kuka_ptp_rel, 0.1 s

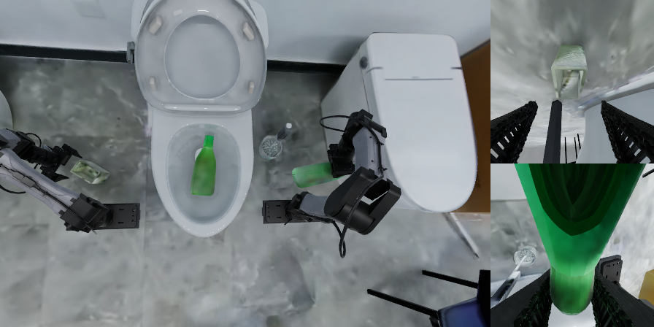R joints -30 85 52 -68 18 63, 136 -449 470, -32 -17 -93, -95 6 32, 45. L joints 51 155 77 -30 6 -9, 200 522 172, -11 -32 -94, 87 -49 7, 93. Camera 2 3 1309, 18 -16 -97, -3 -99 16

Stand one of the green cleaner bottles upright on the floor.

R: PTP_REL {A1 -5.54, A2 0.63, A3 -1.51, A4 3.82, A5 2.12, A6 -1.11}
R: GRIP(0.0)
L: GRIP(93.7)
